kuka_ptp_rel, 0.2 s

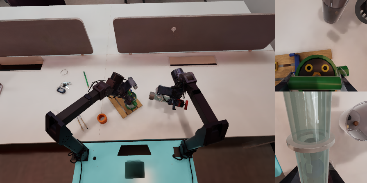R joints 12 86 82 -81 -10 -64, 261 -220 158, 1 18 -98, 97 -24 -4, 35. L joints -38 93 80 -42 12 21, 310 16 161, 26 -51 -82, -88 -47 1, 66. Camera -112 -27 968, 48 0 -88, -3 -100 -1

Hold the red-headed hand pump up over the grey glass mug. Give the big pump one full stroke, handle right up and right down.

R: PTP_REL {A1 -6.25, A2 3.00, A3 1.96, A4 1.08, A5 -2.75, A6 -4.28}
R: GRIP(0.0)
L: PTP_REL {A1 0.00, A2 -0.03, A3 0.15, A4 -0.20, A5 0.02, A6 -0.16}
L: GRIP(31.6)
